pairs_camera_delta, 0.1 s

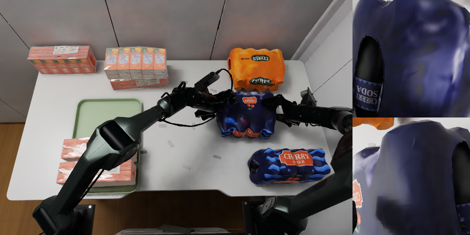R 355 -31 859, -58 -16 80, 65 51 57, 99. L 180 -38 860, 68 11 73, 69 -45 -57, 100. Camera 862, 2 -40 -92

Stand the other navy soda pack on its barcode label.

R: position x=-8 y=-3 z=-2 rotation rx=+0.2 ry=+0.5 rz=+0.5 grip=+1 | L: position x=+10 y=-1 z=-4 rotation rx=+0.2 ry=+0.2 rz=+0.7
